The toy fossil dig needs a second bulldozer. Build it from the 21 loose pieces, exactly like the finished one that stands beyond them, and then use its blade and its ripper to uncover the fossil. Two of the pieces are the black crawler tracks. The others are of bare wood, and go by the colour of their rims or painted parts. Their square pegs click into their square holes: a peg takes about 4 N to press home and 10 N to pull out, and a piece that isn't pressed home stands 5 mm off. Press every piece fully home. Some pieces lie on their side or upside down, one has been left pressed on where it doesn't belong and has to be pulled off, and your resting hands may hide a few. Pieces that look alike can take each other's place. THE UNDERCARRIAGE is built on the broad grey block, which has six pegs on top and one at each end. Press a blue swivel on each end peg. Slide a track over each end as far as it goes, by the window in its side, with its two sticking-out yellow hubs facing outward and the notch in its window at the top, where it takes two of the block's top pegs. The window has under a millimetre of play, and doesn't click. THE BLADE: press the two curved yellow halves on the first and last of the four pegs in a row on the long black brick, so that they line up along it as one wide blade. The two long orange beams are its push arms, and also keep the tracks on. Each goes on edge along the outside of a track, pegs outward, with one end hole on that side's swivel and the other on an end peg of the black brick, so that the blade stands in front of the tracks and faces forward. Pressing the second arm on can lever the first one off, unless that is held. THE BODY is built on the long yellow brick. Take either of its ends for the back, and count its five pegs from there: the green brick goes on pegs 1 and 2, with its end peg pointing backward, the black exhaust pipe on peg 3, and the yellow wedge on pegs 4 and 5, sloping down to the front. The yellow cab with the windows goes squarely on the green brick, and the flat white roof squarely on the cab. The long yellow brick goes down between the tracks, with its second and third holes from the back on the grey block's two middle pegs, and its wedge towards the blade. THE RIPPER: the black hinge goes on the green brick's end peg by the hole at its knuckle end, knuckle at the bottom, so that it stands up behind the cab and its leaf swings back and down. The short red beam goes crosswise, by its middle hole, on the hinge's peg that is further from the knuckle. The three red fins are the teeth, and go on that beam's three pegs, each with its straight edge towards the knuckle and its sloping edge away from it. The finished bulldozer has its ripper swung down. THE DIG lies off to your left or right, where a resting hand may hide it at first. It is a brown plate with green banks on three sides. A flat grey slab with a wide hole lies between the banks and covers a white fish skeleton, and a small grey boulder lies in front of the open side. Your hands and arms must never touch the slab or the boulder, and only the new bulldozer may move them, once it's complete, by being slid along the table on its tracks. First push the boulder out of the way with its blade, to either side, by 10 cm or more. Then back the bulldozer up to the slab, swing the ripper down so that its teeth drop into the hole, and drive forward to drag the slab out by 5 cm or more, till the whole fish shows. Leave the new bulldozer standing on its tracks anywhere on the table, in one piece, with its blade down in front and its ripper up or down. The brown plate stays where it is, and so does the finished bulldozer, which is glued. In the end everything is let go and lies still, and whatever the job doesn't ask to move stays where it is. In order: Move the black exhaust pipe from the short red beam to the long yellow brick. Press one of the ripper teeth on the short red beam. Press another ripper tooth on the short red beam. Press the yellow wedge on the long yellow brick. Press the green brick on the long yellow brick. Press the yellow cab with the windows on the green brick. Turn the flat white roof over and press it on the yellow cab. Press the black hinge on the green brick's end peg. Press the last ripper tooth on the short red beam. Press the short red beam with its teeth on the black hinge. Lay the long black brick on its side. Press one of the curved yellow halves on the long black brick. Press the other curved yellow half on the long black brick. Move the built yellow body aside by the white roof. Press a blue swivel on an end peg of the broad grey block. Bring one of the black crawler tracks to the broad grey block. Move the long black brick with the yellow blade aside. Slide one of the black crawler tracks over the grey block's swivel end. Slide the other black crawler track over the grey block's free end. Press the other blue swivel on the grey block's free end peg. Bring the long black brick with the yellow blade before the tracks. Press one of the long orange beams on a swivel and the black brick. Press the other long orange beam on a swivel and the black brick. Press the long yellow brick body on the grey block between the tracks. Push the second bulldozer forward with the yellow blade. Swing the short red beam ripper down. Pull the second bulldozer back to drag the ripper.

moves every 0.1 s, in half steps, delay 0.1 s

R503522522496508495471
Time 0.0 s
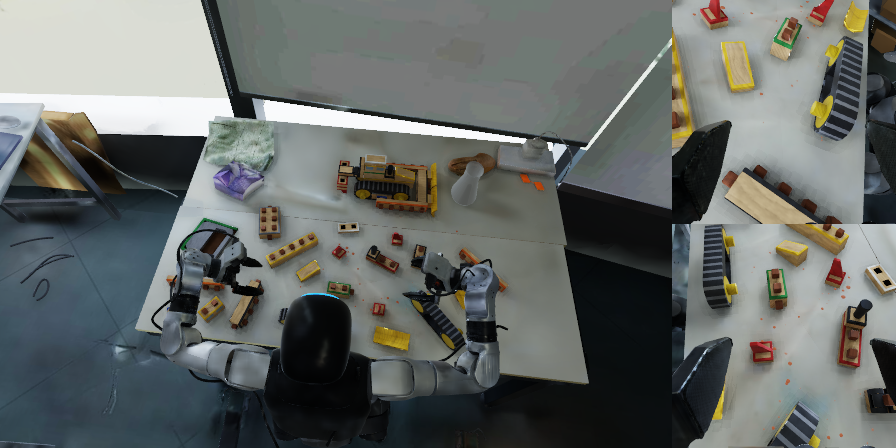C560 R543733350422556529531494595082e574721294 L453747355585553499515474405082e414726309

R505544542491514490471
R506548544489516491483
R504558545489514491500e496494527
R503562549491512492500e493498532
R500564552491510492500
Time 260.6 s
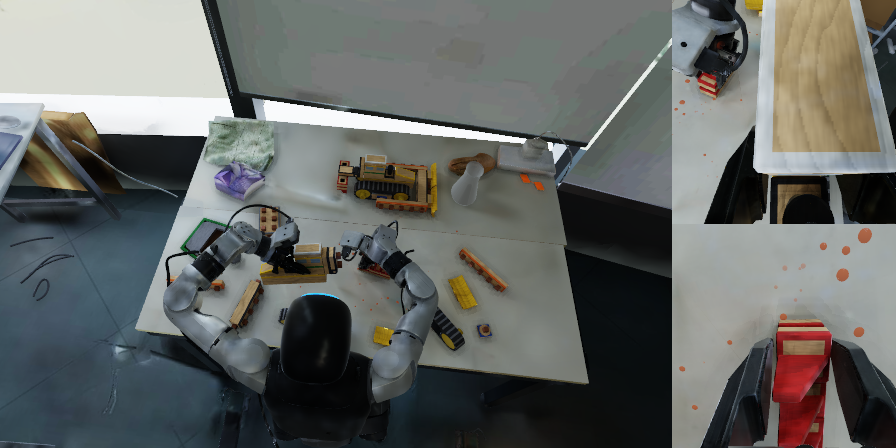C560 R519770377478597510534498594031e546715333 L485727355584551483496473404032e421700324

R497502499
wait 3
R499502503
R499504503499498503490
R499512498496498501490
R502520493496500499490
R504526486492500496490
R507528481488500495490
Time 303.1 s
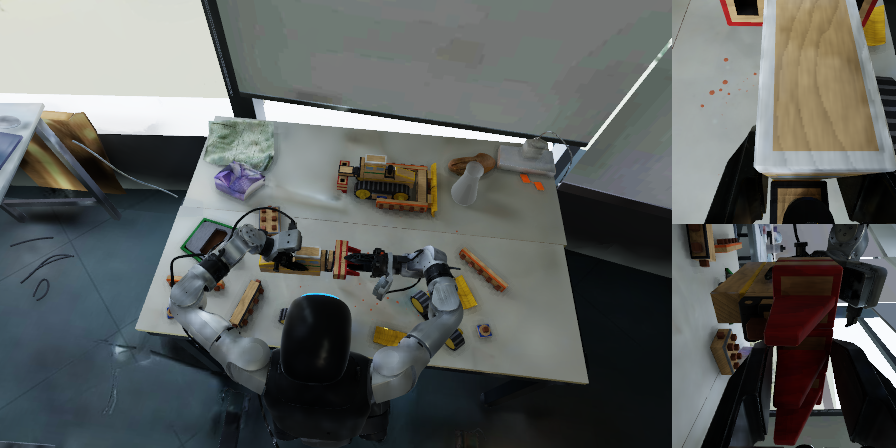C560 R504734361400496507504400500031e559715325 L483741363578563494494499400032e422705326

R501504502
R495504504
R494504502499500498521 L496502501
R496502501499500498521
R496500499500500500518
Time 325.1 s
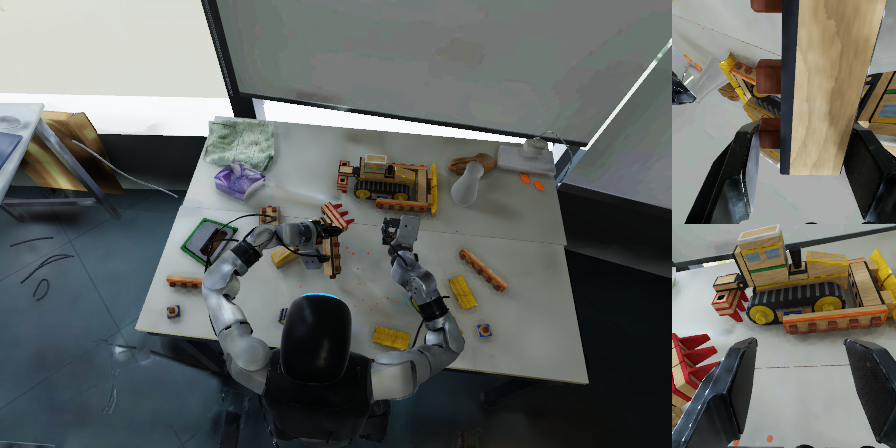C560 R539739394497533594597522496051e563734311 L499741387561566544421557524043e437710337

R431520461488468529500
R427512456489464531500
R428508452491464530500
R428504447493462530500
R430498445495462529500
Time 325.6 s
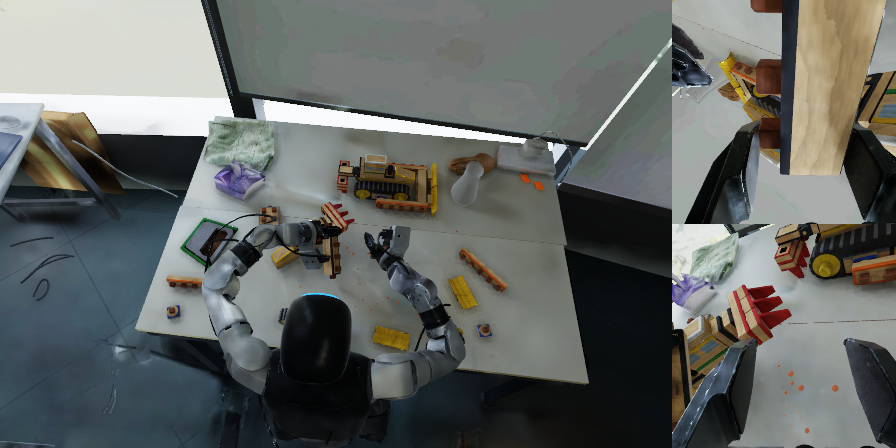C560 R525744386466538586589544515051e563737307 L499741387561566544421557524043e437710337

R438494444496464527500
R445492448497468524500
R456492455498474520500e493518485
R472494471497484511500e489518491
R479494475499486509500
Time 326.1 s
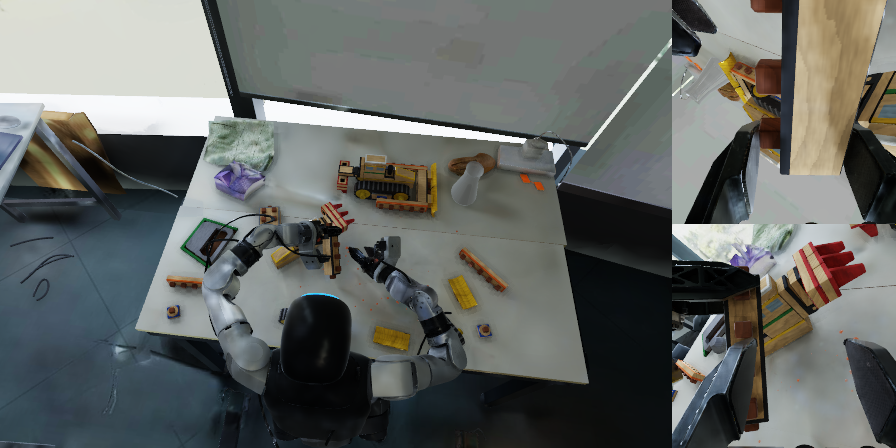C560 R514743376442532575574559532051e564738303 L499741387561566544421557524043e437710337

R482496476501488508500
R479496473499486511500
R482496476501488508500
R483496478500490506500
R485498480500490506500
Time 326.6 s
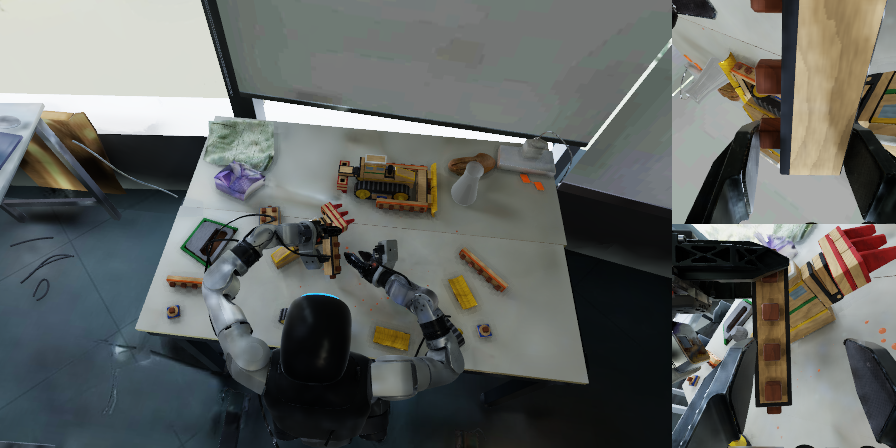C560 R510742372435529570568562538051e563740302 L499741387561566544421557524043e437710337

R485496480498490507500e490514495
R485498480498490507500e488516495
R489498485499492504500
R494502489
R496502493
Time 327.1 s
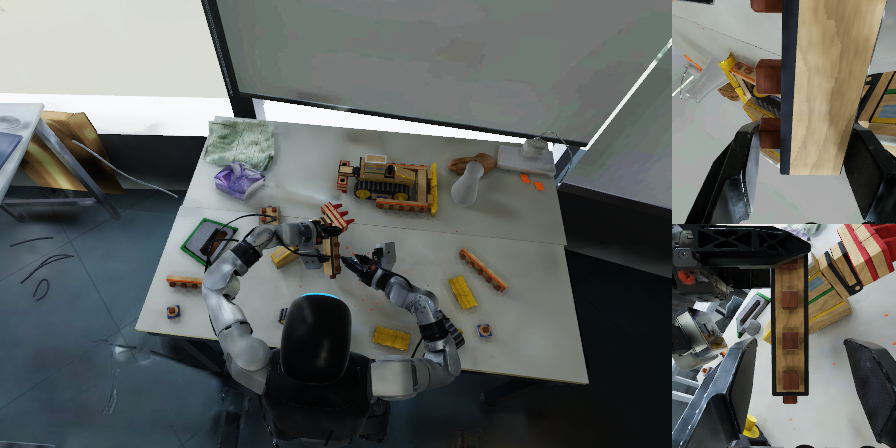C560 R508742369430526567564565541051e562742301 L499741387561566544421557524043e437710337

R496502495
R496502495
R496502495
R496502495
R496502495
R496502495
R496502495
R499500496
hold
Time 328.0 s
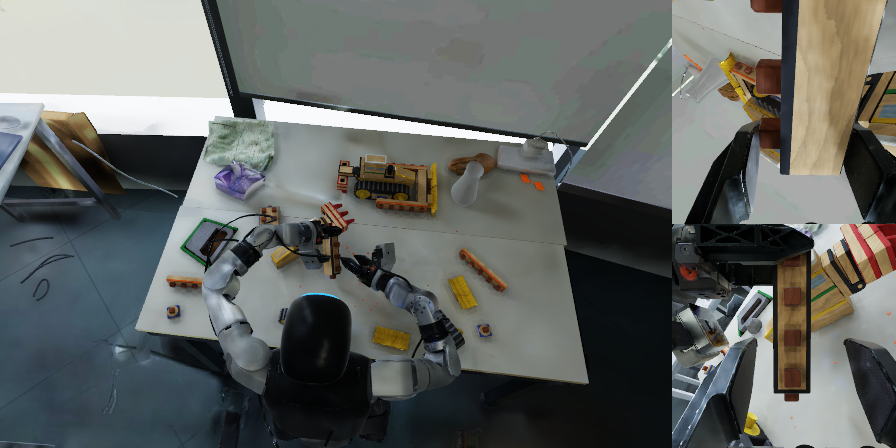C560 R508742369430526566564565542051e561743301 L499741387561566544421557524043e437710337

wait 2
R492502494501502504500
R484504488504502507500
R480504498504502505500
R483504507
R482506516
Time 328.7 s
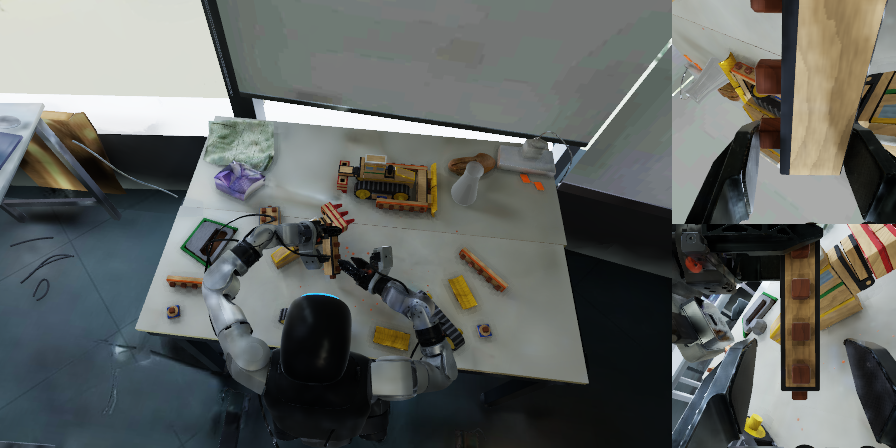C560 R505742367429523567562566543051e560745299 L499741387561566544421557524043e437710337

R482510523
R475512527
R473514528
R480514523e475512519
R483514520e478510516
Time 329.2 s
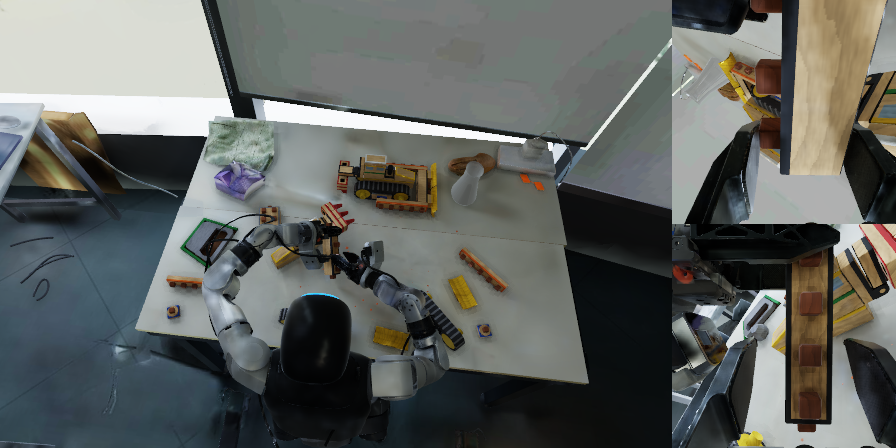C560 R500743372429522567561566543051e556746304 L499741387561566544421557524043e437710337

R485512518
R487510517
R487510513
R487506513
R485504513
